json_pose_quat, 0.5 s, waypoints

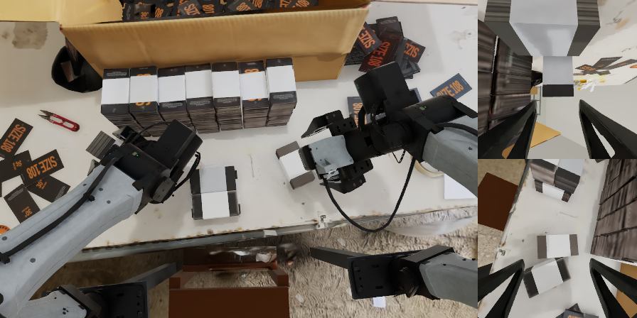R 240 -159 88, 0 52 -85, 95 26 16, 97. L 296 243 106, 53 63 -57, -77 64 0, 63. Camera 115 10 707, 22 -2 -97, -11 -99 0
{"right": {"position": [0.240, -0.159, 0.088], "rotation": [0.158, -0.567, -0.778, -0.218], "gripper": 0.097}, "left": {"position": [0.296, 0.243, 0.106], "rotation": [0.418, -0.376, 0.803, 0.195], "gripper": 0.063}}

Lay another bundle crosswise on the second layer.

{"right": {"position": [0.239, -0.160, 0.089], "rotation": [0.155, -0.568, -0.779, -0.218], "gripper": 0.098}, "left": {"position": [0.307, 0.254, 0.092], "rotation": [0.420, -0.380, 0.802, 0.190]}}
